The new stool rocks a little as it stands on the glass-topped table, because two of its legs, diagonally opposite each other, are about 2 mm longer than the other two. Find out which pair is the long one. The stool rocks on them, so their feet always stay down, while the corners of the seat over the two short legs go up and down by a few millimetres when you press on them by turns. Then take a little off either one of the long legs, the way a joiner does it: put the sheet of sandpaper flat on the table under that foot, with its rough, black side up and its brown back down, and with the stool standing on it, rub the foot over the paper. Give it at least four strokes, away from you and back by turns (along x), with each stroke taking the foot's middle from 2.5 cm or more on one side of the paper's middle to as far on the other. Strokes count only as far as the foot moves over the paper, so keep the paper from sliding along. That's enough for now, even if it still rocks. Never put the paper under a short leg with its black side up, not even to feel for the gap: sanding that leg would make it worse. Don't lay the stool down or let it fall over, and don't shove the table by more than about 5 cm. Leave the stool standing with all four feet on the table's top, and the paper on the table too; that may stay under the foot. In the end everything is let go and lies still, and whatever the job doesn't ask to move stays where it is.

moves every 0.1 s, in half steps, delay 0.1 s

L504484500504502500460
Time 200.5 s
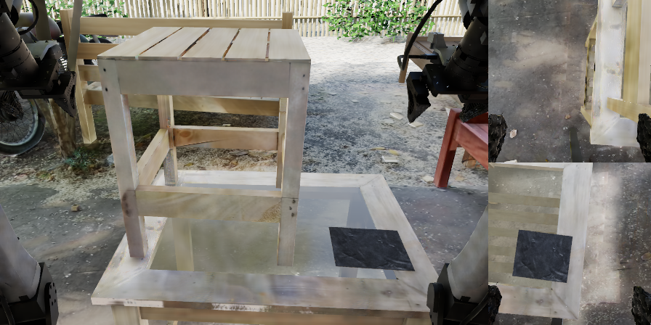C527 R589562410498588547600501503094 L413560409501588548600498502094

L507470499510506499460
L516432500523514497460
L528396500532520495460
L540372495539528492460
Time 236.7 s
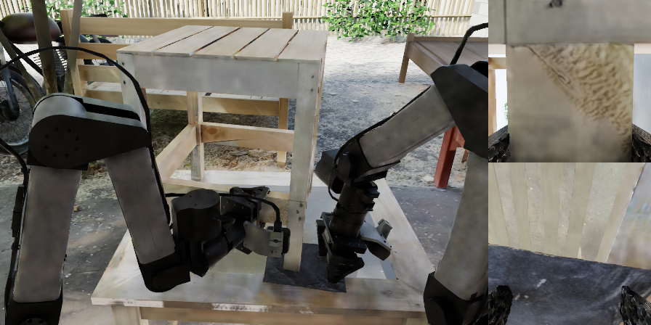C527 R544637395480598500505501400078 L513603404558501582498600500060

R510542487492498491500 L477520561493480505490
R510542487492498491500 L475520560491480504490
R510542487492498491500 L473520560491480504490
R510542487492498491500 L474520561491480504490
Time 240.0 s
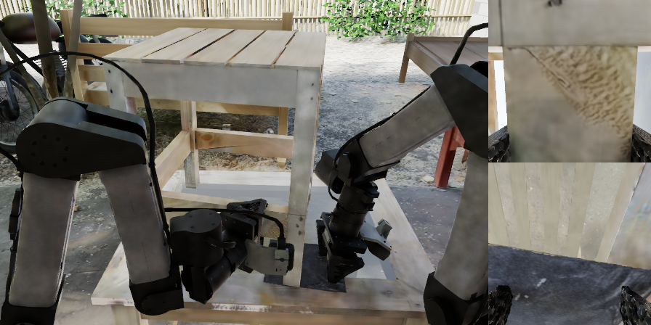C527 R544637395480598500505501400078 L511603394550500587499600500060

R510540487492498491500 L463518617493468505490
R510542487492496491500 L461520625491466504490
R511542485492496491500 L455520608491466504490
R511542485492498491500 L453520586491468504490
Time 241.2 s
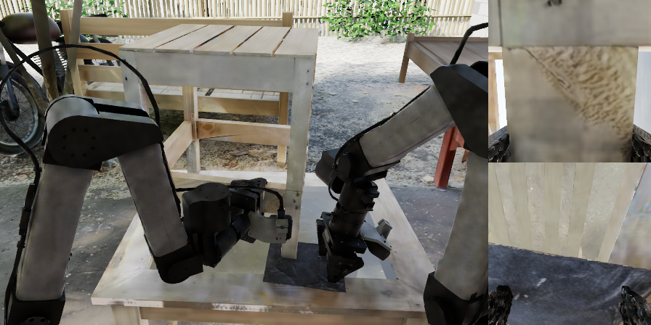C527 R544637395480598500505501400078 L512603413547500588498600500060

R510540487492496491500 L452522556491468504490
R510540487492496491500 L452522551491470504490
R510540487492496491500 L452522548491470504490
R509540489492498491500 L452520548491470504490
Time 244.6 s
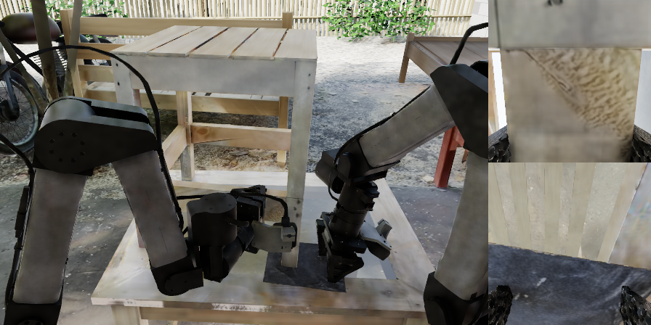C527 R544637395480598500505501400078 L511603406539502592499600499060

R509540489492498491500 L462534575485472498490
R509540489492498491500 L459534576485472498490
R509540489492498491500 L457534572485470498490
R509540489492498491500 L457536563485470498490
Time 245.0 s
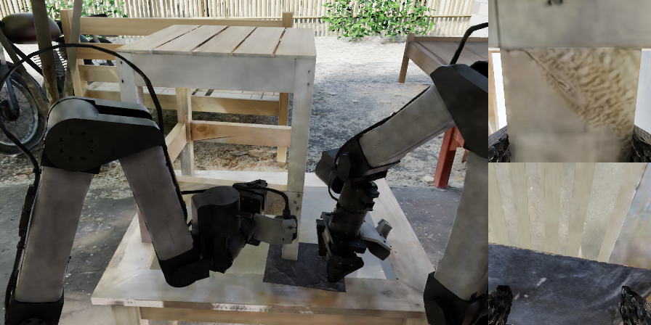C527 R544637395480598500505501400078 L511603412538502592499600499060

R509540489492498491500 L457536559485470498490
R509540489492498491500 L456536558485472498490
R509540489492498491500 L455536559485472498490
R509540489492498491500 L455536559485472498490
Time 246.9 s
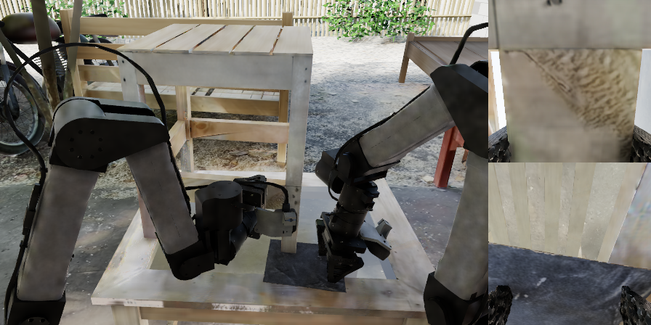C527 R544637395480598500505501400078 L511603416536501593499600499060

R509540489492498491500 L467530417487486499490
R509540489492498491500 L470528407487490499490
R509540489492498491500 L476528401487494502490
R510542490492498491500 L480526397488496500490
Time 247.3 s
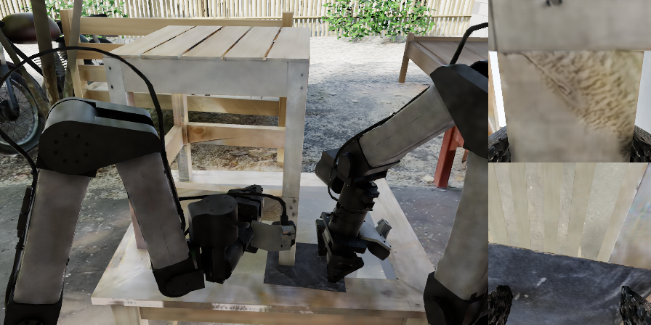C527 R544637395480598500506501400078 L509603405534501594500600499060

R510540490492498491500 L485524418490496501490
R510540490493500489500 L486524432490498501490
R510540490493500489500 L487522442490498501490
R510540490493500489500 L484532456490498506490
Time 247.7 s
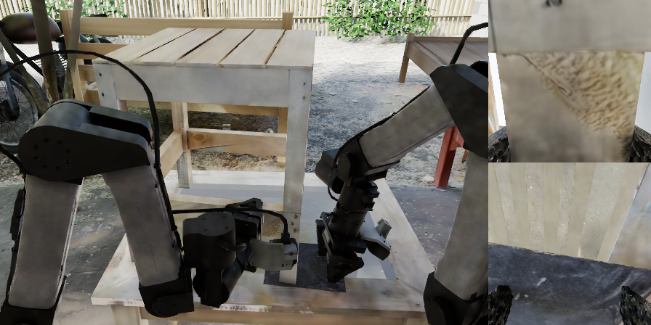C527 R544637395480598500506501400078 L508603394534502594499600498060

R511542488493500489500 L482544467489498512490
R511542488493500489500 L483544490489496512490
R511542488493500489500 L482544508488492509490
R511542488492500491500 L479546537488490509490
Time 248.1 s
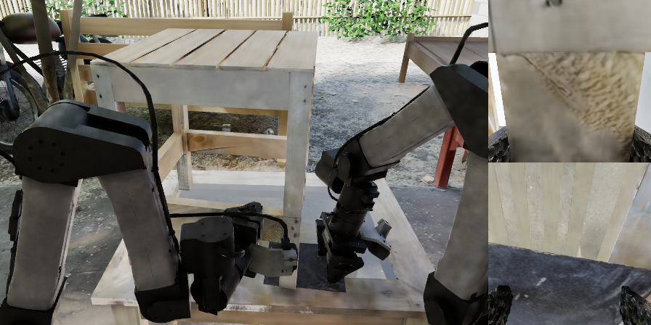C527 R544637395480598500506501400078 L508603392535502594499600498060

R512542486490500490500 L479546566487486511490
R512542486491500488500 L482546568485486510490
R512542486493500489500 L480550592485482510490
R511542488493500489500 L474554607485478510490
R511542488492500491500 L468556613484476507490
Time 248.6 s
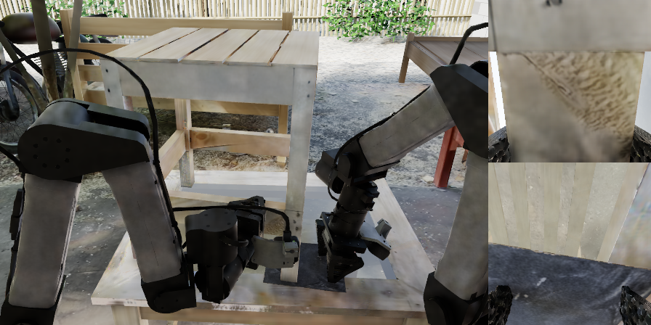C527 R544637395480598500506501400078 L510603398536502593498600498060

R512542486490500490500 L464556588484476507490
R512542486491500488500 L460558578482474508490
R512542486493498489500 L456560574482474508490
R511542488492500491500 L455560580483472506490
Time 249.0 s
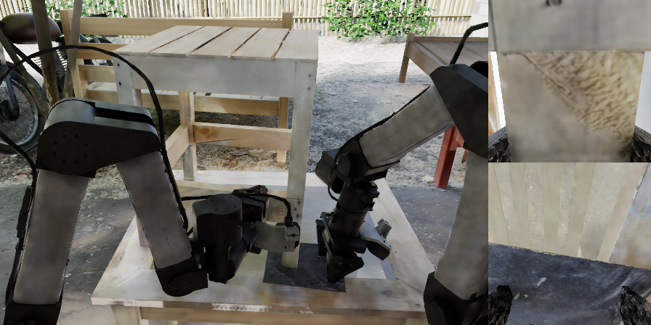C527 R544637395480598500506501400078 L511603407536502593498600499060

R511542488493500489500 L453560579481472505490
R512542486491500488500 L452562572481470505490
R512542486490500490500 L450562564481470505490
R512542486490500490500 L448562563481470505490
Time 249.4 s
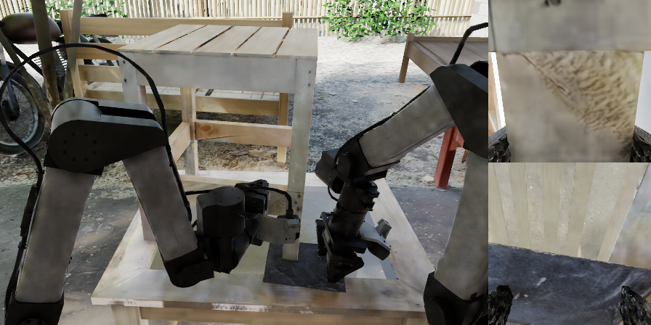C527 R544637395480598500506501400078 L512603412535502594498600499060

R511540488493498489500 L447562562481470505490
R511540488493498489500 L446562563481470505490
R511540488493500489500 L444564562479470504490
R511542488493500489500 L443564560479470504490
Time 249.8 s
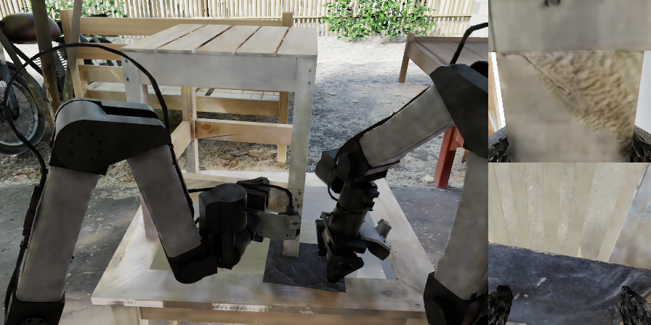C527 R544637395480598500506501400078 L512603415534502594498600499060

R511542488493500489500 L443564555479470504490
R512542486491498488500 L444564551479470504490
R512542486490498490500 L444564546479470504490
R512542486491500488500 L442564545479470504490
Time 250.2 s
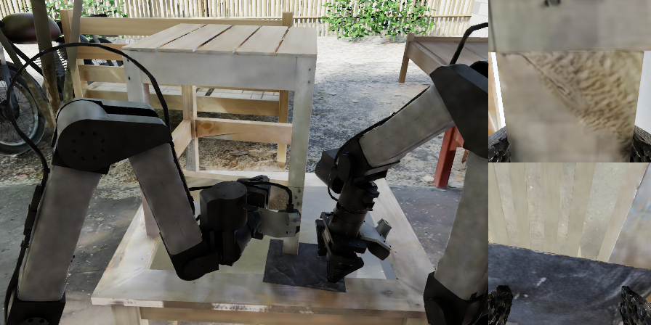C527 R544637395480598500506501400078 L512603416534502594498600499060

R511540488493500489500 L443564544479470504490
R511540488493500489500 L443564544479470504490
R511542488493498489500 L443564544479470504490
R511542488493500489500 L443562544479470504490
R511542488491500488500 L444562530479472504490
R512542486491500488500 L444560517479472504490
R512542486491500488500 L447556488482476504490
R511540488493498489500 L449552460482478504490
R511540488493498489500 L448552454482478504490
R511542488493500489500 L450548435482480504490
R511542488493500489500 L458544416484484505490
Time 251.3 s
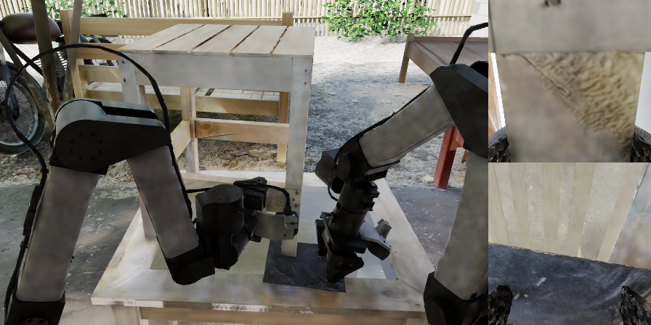C527 R544637395480598500506501400078 L511603413534501594499600500060

R511542488493498489500 L463540408484486505490
R512542486491500488500 L469538402486490504490
R512542486491500488500 L475532398487494502490
R512542486491500488500 L477530420489494503490
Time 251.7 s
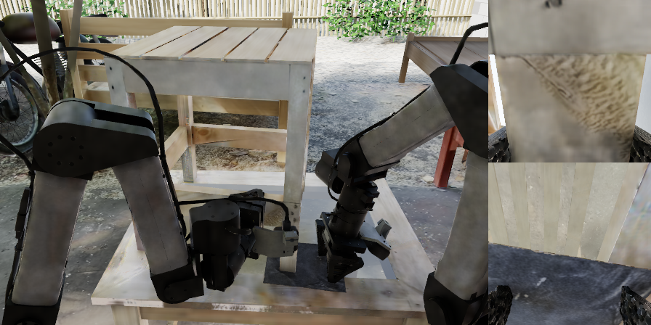C527 R544637395480598500506501400078 L509603401533501594500600499060

R511542488493500489500 L478528434489496503490
R511542488493500489500 L482526446491496504490
R511542488493500489500 L482534460491496508490
R512542486491500488500 L479542468490496510490
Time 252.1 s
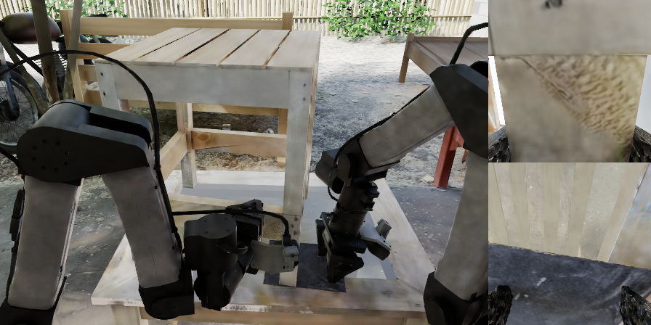C527 R544637395480598500506501400078 L509603393533502594500600498060

R512542486491500488500 L479542488490492510490
R512542486493500489500 L478542506490490510490
R511540488493500489500 L478542536488484509490
R512542486493500489500 L475544564488480509490
R512544486491500488500 L479544566488480509490
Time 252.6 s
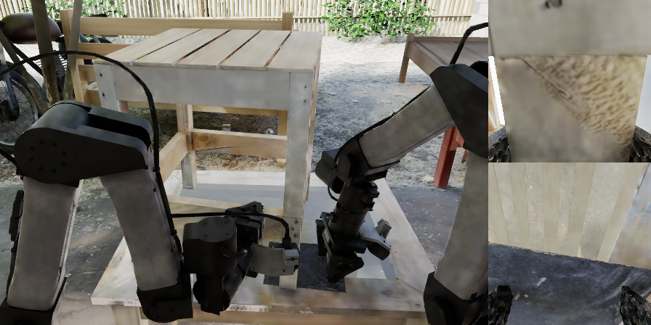C527 R544637395480598500506501400078 L509603392533502594499600498060

R512544486491500488500 L476546590486476508490
R512542486491500488500 L471550608486472508490
R512542486493500489500 L465552614487470506490
R512542486493500489500 L460554620485468505490
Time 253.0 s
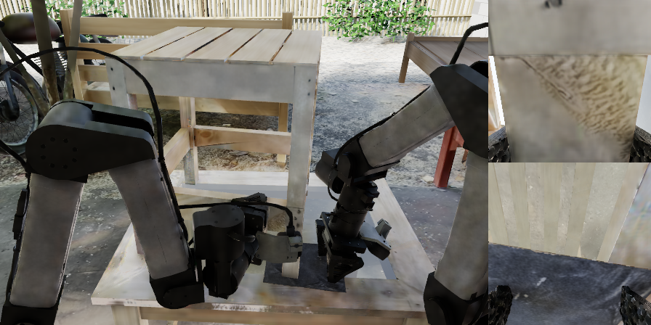C527 R544637395480598500506501400078 L511603401532502595499600498060

R512542486491500488500 L452556620484466505490
R512544486491500488500 L449558602483466506490
R512542486491500488500 L445558588484466505490
R511542488493500489500 L442560578482466504490
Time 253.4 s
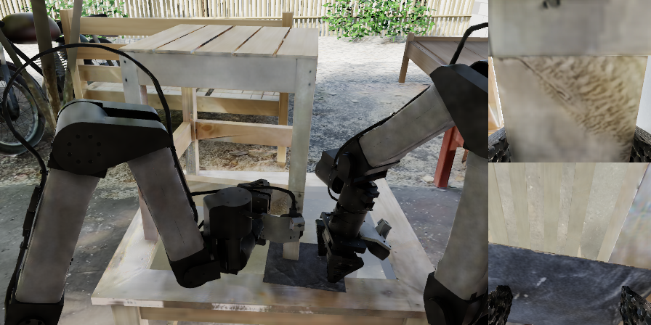C527 R544637395480598500506501400078 L512603413529502596498600499060

R512542486493500489500 L441560563482468504490
R512542486491500488500 L441560556482468504490
R512542486491500488500 L442558534482470504490
R512542486491500488500 L442556517483472502490
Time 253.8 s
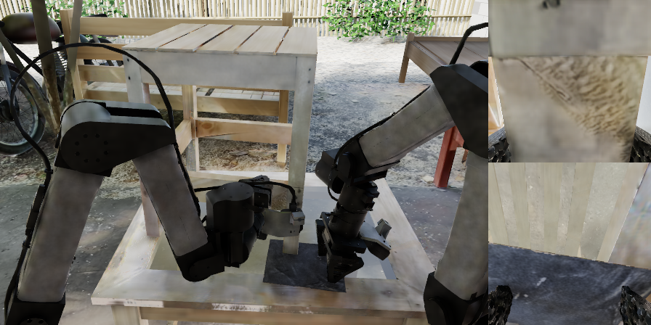C527 R544637395480598500506501400078 L512603416528502596498600499060

R511540488493500489500 L445554487483476502490
R511542488493500489500 L448550459483480502490
R511542488493500489500 L446550453483480502490
R512542486491500488500 L448544434485482503490
R512542486491500488500 L458542416485486503490
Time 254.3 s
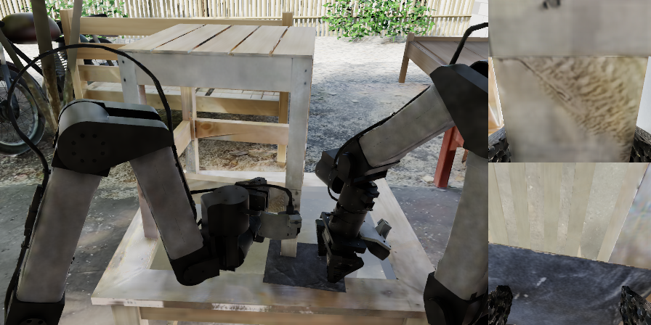C527 R544637395480598500506501400078 L511603413529501596499600499060

R512542486491500488500 L462540409486488504490
R511542488493500489500 L466538430486488504490
R511542488493500489500 L473536439486492504490
R511542488493500489500 L476532445488494505490
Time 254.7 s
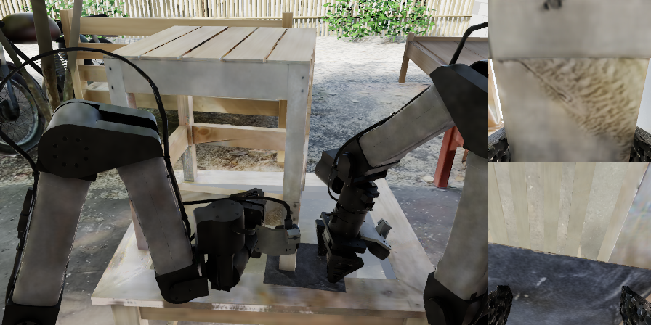C527 R544637395479598500506501400078 L509603403529501596500600499060

R512542486491500488500 L477532443488494505490
R512542486491500488500 L480530442489496503490
R512542486491500488500 L483530449491496504490
R511540488493500489500 L483528458491496504490
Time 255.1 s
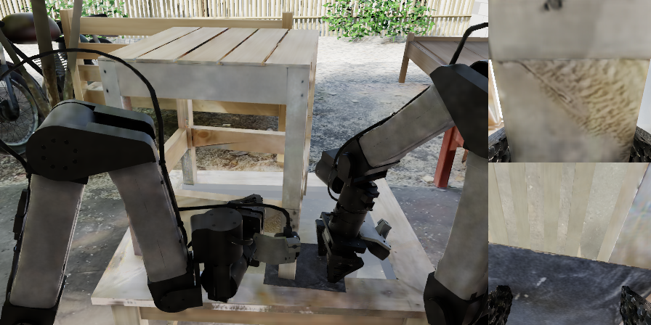C527 R544637395479598500506501400078 L508603397529502596500600498060

R511542488493500489500 L483526461491498504490
R511542488493500489500 L486526460492498502490
R512542486491500488500 L487524458492498502490
R512542486491500488500 L488524461492498502490
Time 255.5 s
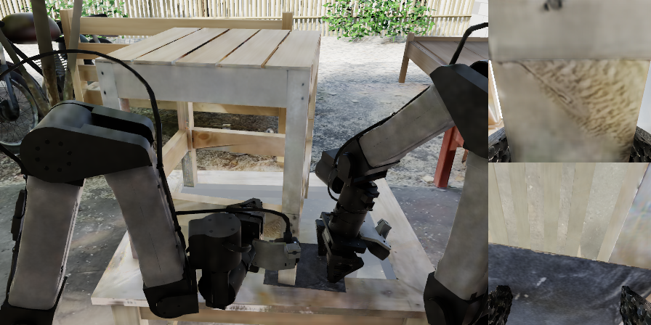C527 R544637395479598500506501400078 L508603395529502596500600498060

R512542486491500488500 L487524463492500502490
R511542488493500489500 L488524468492500502490
R511540488493500489500 L487524474492498502490
R511540488493500489500 L490524478492498502490
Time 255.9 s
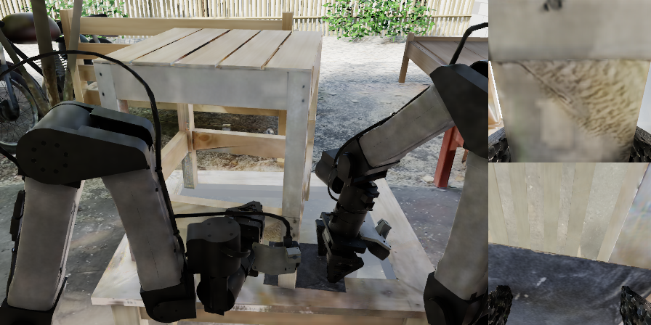C527 R544637395479598500506501400078 L508603392530502596499600498060

R512542486491500488500 L489522480492498502490
R512542486491500488500 L489522480492498502490
R512542486491500488500 L489522480492498502490
R511542488493500489500 L489522480492498502490
R511542488493500489500 L489524480492498502490
R511542488493500489500 L490520485493498501535
R512542486491500488500 L489518491493496501535
R512540486491500488500 L490516497494494499529
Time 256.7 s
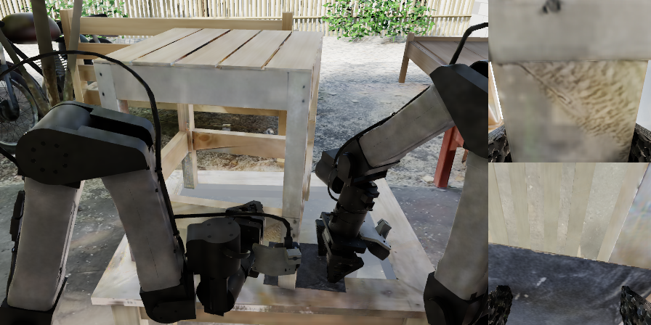C527 R544637395479598500506501400078 L508603392530502595499600498064

R512538486493500489500 L485512514494490494500
R510526490493500492500 L486512513494490494500
R511514493495500493500 L484512512493490492500
R513494494494500494500 L484514500492494491500
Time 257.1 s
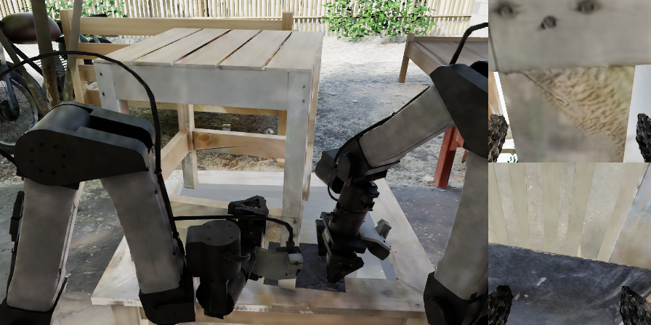C527 R544637395479598500506501400078 L509603390532502595495600500093

R515470497498500496500 L481514489493496489500
R530446496 L475514467493500489500
R541424500498500499500 L467514449492504491500
R536424509 L468512452491502488500
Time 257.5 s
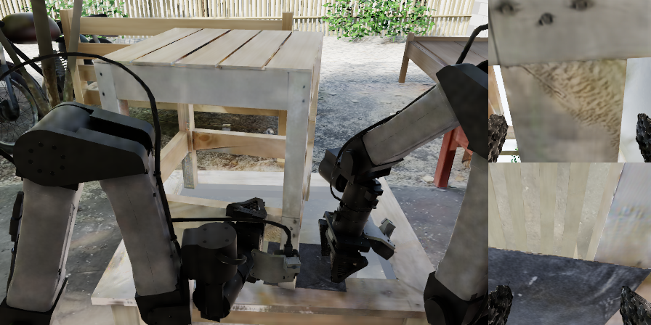C527 R546634393479598498505499400078 L508604388534502594494600500093

R536428509 L467502461490498485500
R537440500499494497500 L465500473491494483500
R538444498498494495500 L463502477490492485500
R531448502500494496500 L463506479490492485500
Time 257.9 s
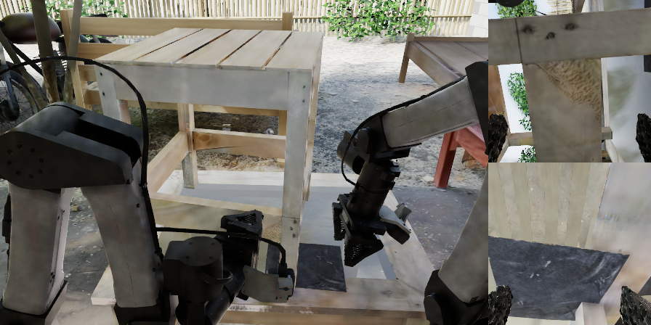C527 R552625394478598499504499400078 L508604380542503591493600501093

R526454503500494496500 L465504485490490485500
R521462503 L466506490490490485500
R519464504 L469506494490488485500
R518464505 L470504497490488485500
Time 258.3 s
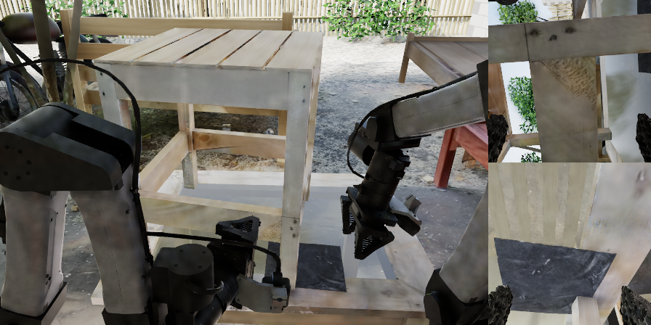C527 R555621394478598497505498400078 L506604376544503590493600501093

R517464510 L470504497490488485500
R517464510505498498500 L468504496490490485500
R516464509504498498500 L468506496490490485500
R513468510505498496500 L470506499490488485500
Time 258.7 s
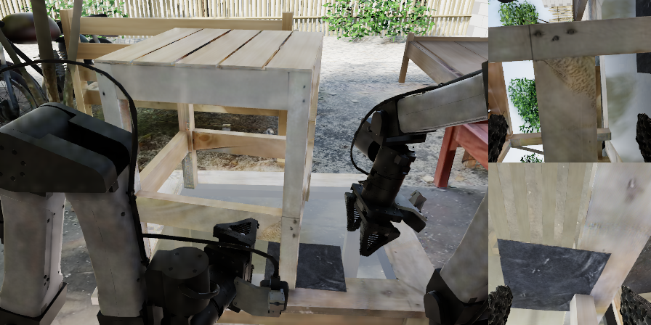C527 R557619394478598496505498400078 L506604374545502589493600501093

R508472509505498496500 L473506503490488485500
R507476508505498496500 L474506506489486487500
R507478508505498496500 L475506507491488488500
R507478511506498497500 L475508507491488488500
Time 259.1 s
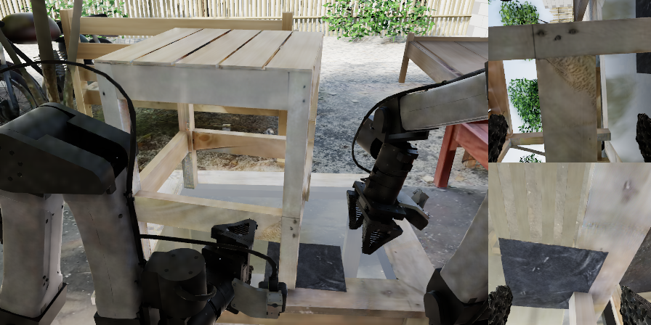C527 R557618393478598496506497400078 L505604373546502589494600501093

R506478513506498497500 L475512507490488490500
R507482511505500496500 L478510506490488490500
R506490506 L484510505492492491500
R506498501 L492510502493494492500
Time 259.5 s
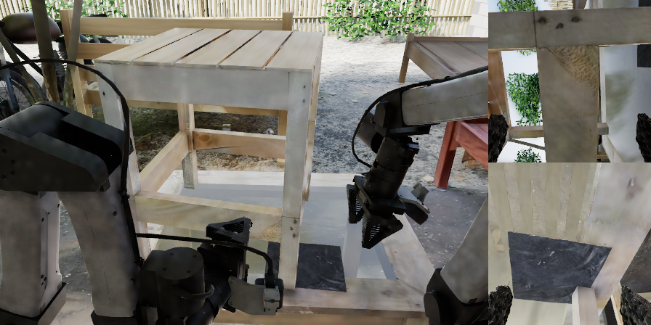C527 R557615395478598498506500400078 L503603374542502591496600499093

R507502499 L496512500494498494500
R503502502 L500510500496500495500
R503500502 L500506500
hold
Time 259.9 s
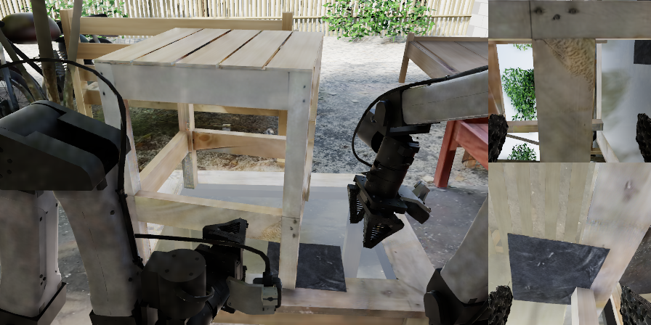C527 R558615395479598498506499400078 L502604374540503591499600497093

hold
hold
hold
hold
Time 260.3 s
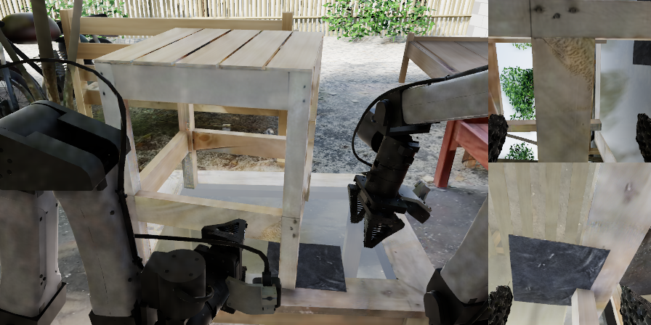C527 R558615395480598498506499400078 L502605374540504591500600496093

hold
hold
hold
hold
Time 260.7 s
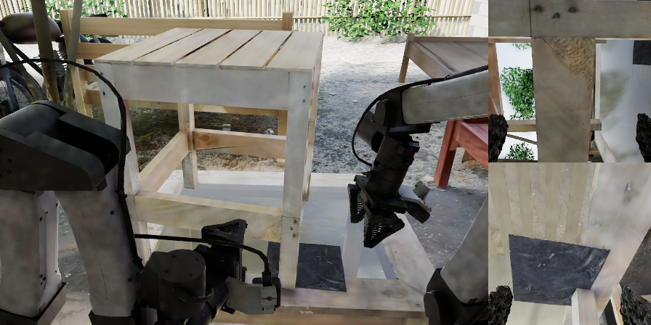C527 R558615395480598498506499400078 L502605374540504591500600496093

hold
hold
hold
hold
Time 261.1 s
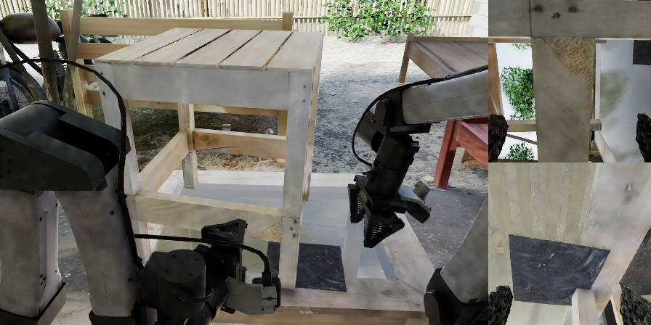C527 R558615395480598498506499400078 L502605374540504591500600496093

hold
hold
hold
hold
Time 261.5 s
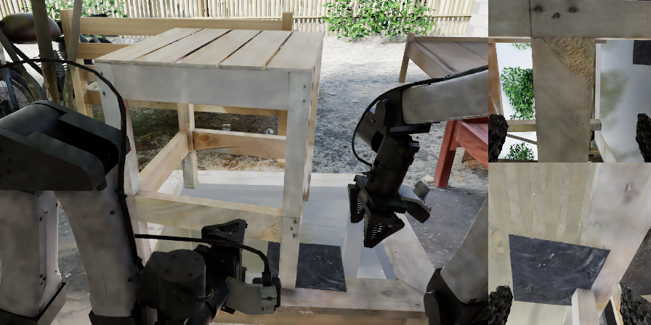C527 R558615395480598498506499400078 L502605374540504591500600496093

done
